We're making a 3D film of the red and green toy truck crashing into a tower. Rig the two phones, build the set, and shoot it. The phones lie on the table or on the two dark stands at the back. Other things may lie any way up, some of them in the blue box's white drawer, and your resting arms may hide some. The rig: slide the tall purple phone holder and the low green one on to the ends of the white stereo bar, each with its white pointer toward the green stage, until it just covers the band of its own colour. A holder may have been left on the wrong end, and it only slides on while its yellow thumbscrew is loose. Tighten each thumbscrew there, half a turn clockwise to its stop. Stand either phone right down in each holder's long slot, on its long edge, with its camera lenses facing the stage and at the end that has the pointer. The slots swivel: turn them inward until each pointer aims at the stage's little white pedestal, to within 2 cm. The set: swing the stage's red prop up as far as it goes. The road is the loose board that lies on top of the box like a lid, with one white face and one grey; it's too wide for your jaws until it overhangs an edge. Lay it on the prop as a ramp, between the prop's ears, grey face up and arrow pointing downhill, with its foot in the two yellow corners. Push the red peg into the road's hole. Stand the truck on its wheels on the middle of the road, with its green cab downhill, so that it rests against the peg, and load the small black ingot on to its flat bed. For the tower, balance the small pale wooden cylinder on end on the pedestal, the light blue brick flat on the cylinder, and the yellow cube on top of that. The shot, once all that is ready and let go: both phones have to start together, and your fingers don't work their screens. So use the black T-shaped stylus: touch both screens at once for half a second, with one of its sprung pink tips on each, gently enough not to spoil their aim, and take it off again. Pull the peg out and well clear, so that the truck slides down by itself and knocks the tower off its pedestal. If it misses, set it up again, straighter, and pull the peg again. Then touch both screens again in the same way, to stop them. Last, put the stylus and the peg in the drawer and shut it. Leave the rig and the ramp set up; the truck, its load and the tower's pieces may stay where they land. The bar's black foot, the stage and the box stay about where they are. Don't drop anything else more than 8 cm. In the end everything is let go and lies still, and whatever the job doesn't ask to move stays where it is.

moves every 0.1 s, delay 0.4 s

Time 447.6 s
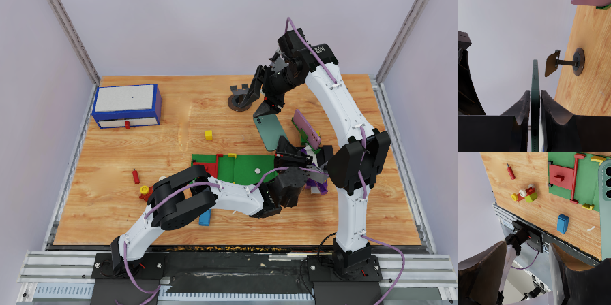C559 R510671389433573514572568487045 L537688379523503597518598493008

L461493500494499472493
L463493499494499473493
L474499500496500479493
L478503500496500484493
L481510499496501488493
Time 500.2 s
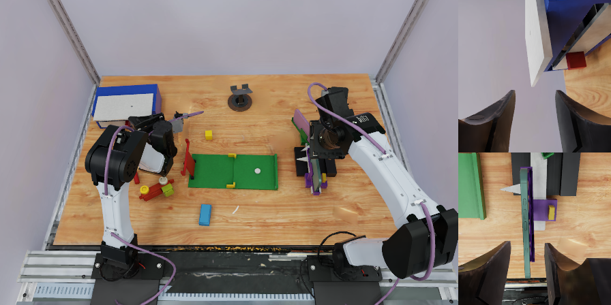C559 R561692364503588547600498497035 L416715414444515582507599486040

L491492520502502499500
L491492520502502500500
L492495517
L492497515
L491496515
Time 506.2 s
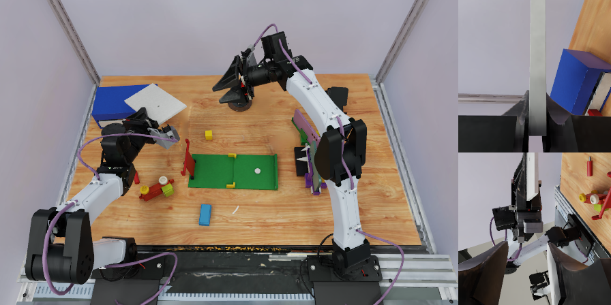C559 R488667399405531498531594487041 L439680398538510592520596481006

R496494491500495503500 L534445465527529494495
R496496492500496503500 L526453471524522496495
R497497493500497502500 L522468474520519497495
R498499496 L518484479515516498495
R500498498 L514494481512513498495
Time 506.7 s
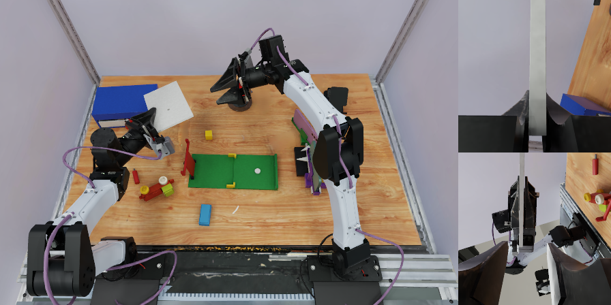C559 R487666399404528497528595487041 L450672390565496575525595483006

R501497500 L510496486510509499495
R501497500 L506491488510506499495
R501498500 L504489491510503499495
R501498500 L502491493508502499495
R501498500 L501494494507501499495
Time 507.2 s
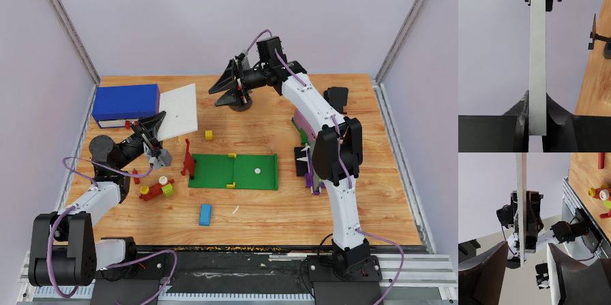C559 R486666398404526493526596487041 L457672385579489561526595483006

R501498500 L501494495507501500495
R501498500 L501494495507501500495
R501498500 L500493496507500500495
R501498500 L500491496507500500495
R501498500 L499489496508499499495
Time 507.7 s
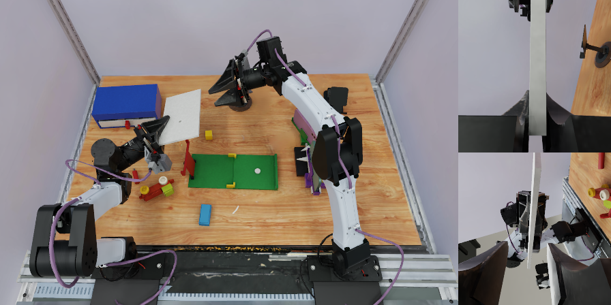C559 R486666398404526493526596487041 L458675383582489556526594480006

R501498500 L499488496508499499495
R501498500 L499488496508499500495
R501498500 L498487496508499500495
R501498500 L498486496508499500495
R501497500 L499487496508499500495
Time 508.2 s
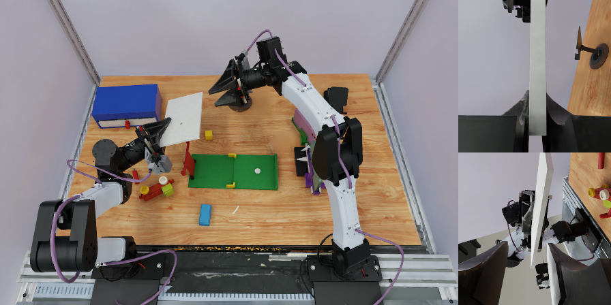C559 R486666398404526493526596487041 L459676383582489556526594479006

R501498500 L499488497507499500495
R500498500 L499490497506499500495
R500498501 L499492499504499500495
L499495499
hold
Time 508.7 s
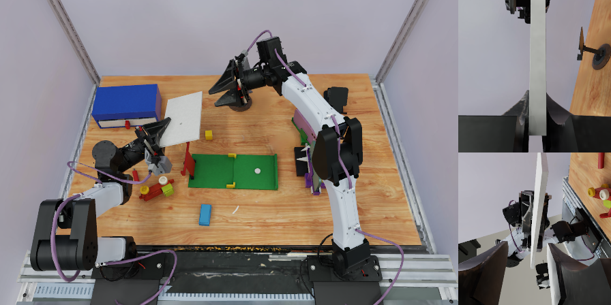C559 R486666397404526493526596487041 L458675383582487555526595482006

L499501502
L499502502
L499503502
L499502502
L499502502
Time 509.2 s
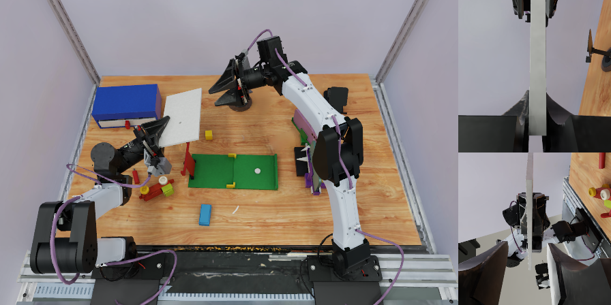C559 R486666397404526494526596488041 L458672382582485555526596487006

L499502502
L499502502
L499502502
L499502502
L500502501
R500503500
R500503500
R500503500
R500503500
R496504498500500500500
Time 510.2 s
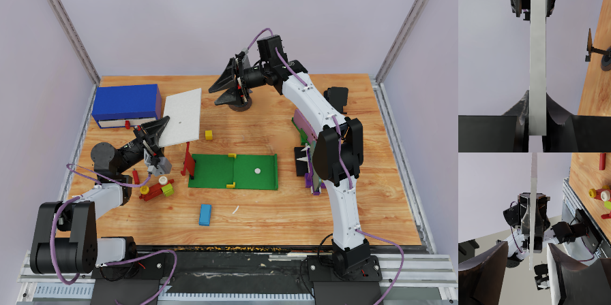C559 R486665397404526494526596489041 L458673382582485555527595486006

R491504497502501500500
R485506493
R479507489501501500500
R476502486
R478495487
R483491490503500502500
R487491493503500502500
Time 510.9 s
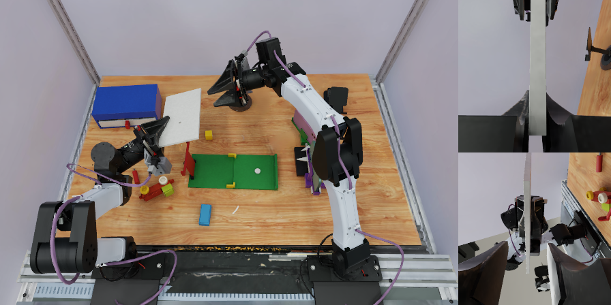C559 R484669397404527495528595487041 L458673382582485556527595486006

R490493493
R490494493
R489495492
R489496491501499501500
R490497490
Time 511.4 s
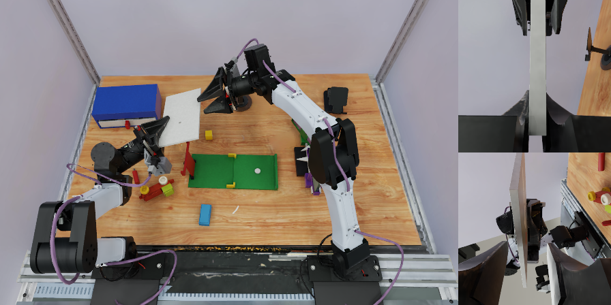C559 R477670394404528494528595487041 L458673382582485556527595486006

R492497492
R495496494
R496496495
R497496496
R497496496
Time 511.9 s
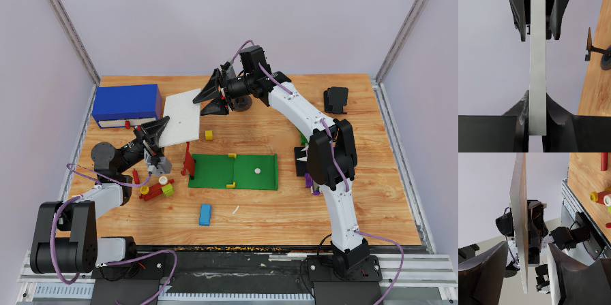C559 R475670392404528493528595487041 L458673382582485556527595486006

R497496496
R498496496
R498495496
R499495497
R500496499
hold
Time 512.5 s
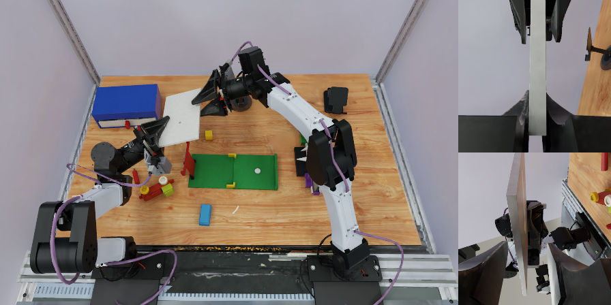C559 R474671392404528493528595486041 L458673382582485556527595486006

R501502501
R500503501
R501503501
R501503501
R500503501
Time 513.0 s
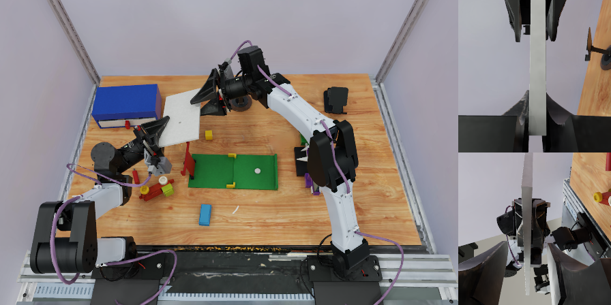C559 R474669391404526494527596489041 L458673382582485556527595486006

R500503501
R501503501
R500502501
R500502501
R500502501
R500502501
R500502501
R500502501
R500502500
R500502501499500500460
R500502501500500500460
R500502501499500500472
R500502500500500500495
R500502500500500500494
R500502500500500500494
hold
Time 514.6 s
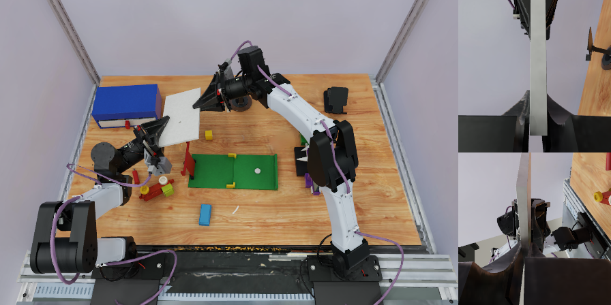C559 R474669391404527494527595488006 L458673382582485556527595487006

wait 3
L500500500500500500535
L500500500500500500535
L500500500500500500530
R500496500 L500502501
R500494500 L500503501
R500494500 L500503501
R500495500 L500503501
R500494500 L499502494498502500500
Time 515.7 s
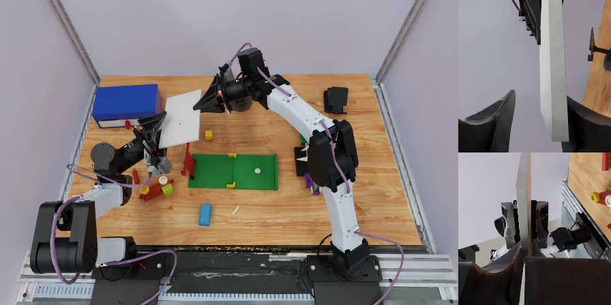C559 R474671391404528494528595487006 L458672382582484556527596488040

R500495500 L497502488498504500500
R500495500 L492503479498504499500
R500495500 L487504472497505499500
R500495500 L480511473492500497500
R500496500 L474516477487496495500
R500497499 L480518484487497494500
L483522490482494491500
L485525494479492489500
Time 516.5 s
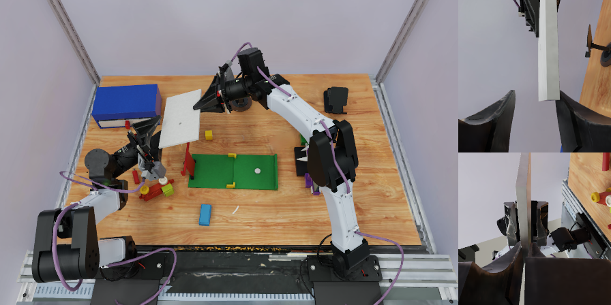C559 R474670391404527494528595487006 L451673377580485558528595487040

L484523494477487487520
L480520496478483485520
R508499500508501498494 L478523500476480484514
R517499500516502495494 L476529502473479482500
R524494499524504493494 L475530503473478482500
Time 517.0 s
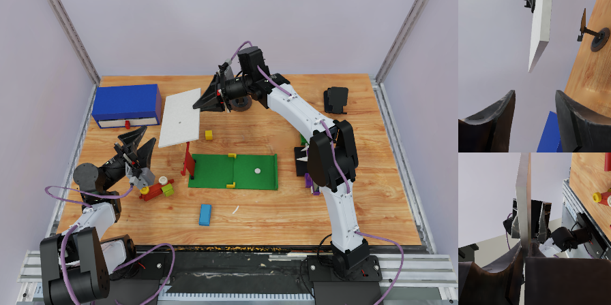C559 R474669391404527494527595488006 L444675372572486568538590479052

R530488498528507492494 L475528502474478482500
R533481496531508492494 L477524501475478483500
R531478495532508492494 L479519500477479483500
R527482496533508492494 L480511499480480484500
R524492497531509490494 L479507499481479484500
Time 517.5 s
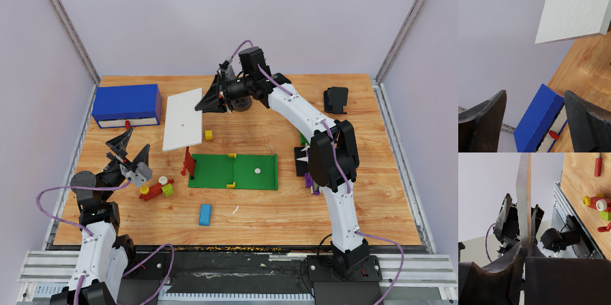C559 R478670391405531499531595504006 L436678371550491586558577474059

R521500499531510489494 L480506498482480484500
R519500502532511489494 L481505497483480484500
R516499503533511490494 L481503496484480484500
R514496503535510490494 L482502495484480484500
R510495502535510490494 L483501495484481484500
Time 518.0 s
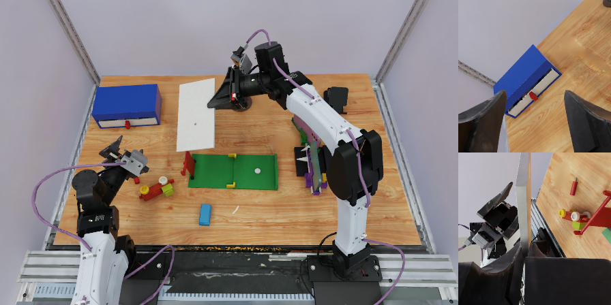C559 R486665388407535514538587531006 L429683370530504595574562474059

R507495501536509490494 L484501495484481484500
R506496502535510489494 L485504496484481484500
R506496503535511489494 L486505496484481484500
R507495505535512489494 L486504496484482484500
R507495505535513489494 L485502495485481484500
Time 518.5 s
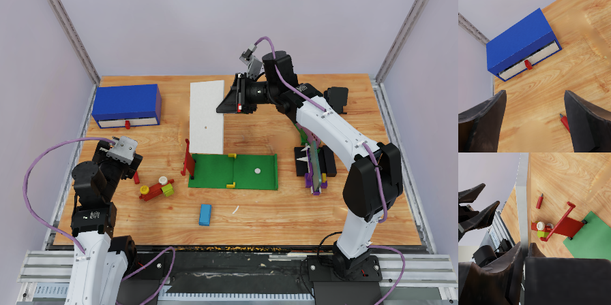C559 R490668386414538533550568553006 L422684369508520598589544484059

R508494506535513489494 L486501495485482484500
R508492506535514489494 L485501495485481484500
R509491506535515488494 L485501495485481484500
R509490506535516488494 L485501495485480485500
R510489506535517488494 L485500494486480485500
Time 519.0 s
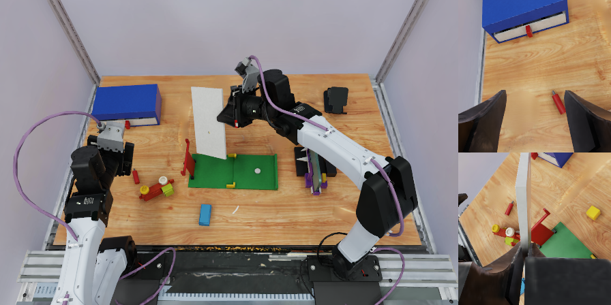C559 R491673383422537551563538568006 L417687368492542590597524498059

R511489506534517488494 L486499494486480485500
R513488506533519488494 L484497497488481486500
R515486506532519489494 L485495500489482487500
R516486505532520489494 L487493502493485490500
R517485503531521489494 L489491504495488492500
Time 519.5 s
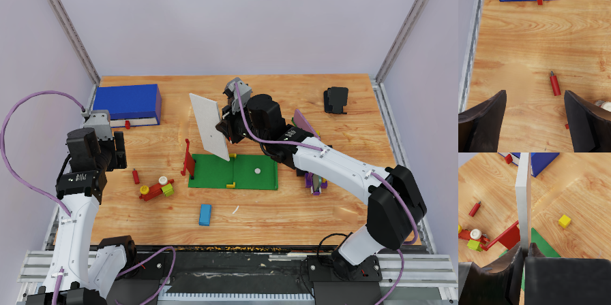C559 R489678379431533565570508571006 L411689367481561577598510516059

R517486502530522488494 L494490502499493495500
R516488501528523487494 L497489502501496497500
R516496501525524486494 L500491501502498499500
R516506500522526484494 L500491502
R516514498520526482494 L500490503
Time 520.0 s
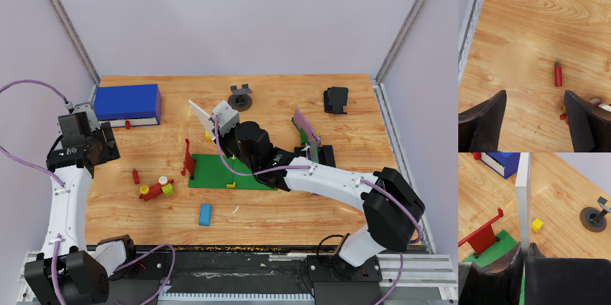C559 R488681377445520581576472559006 L405690368477573564595502532059

R516516496518527482494 L499490503503499499500
R515518494517527481494 L500491503
R513519492515528481494 L500494502
R508522491513528480494 L501498501
R502522491511528480494
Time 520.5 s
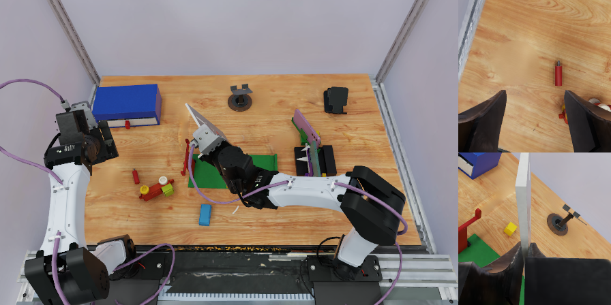C559 R486687375462510592574444537006 L405689368476573564594501534059

R505508493509523487494
R503509492507521489494
R502512491505520490494
R497515492504519490494
R495521490502516489494
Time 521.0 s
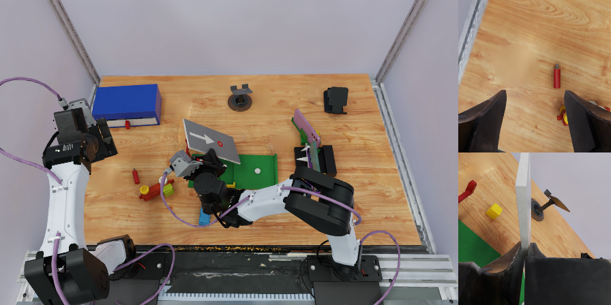C559 R481700372482505598561423515006 L405688368476572565594501534059

R498520489501514490494
R500514491502513492494
R501510491501512494494
R504508492501510495494
R505507491500509495494
